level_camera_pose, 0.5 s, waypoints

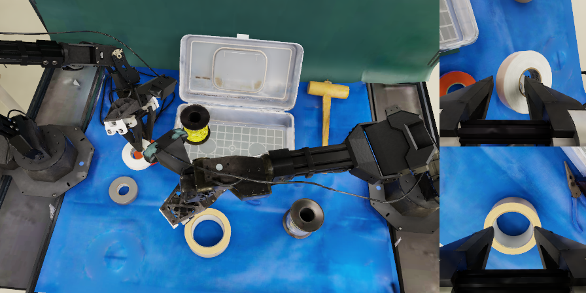R -38 692 211, -11 99 11, 75 1 66, 44. L -165 704 355, 24 76 -60, -33 -52 -79, 29. Camera 849, 2 90 44, 100 -2 0
R491673303489599511575501566044 L459676339524576440467448421029

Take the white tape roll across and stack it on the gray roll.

R492677301491599510577500564046 L434688322522577440464449422012
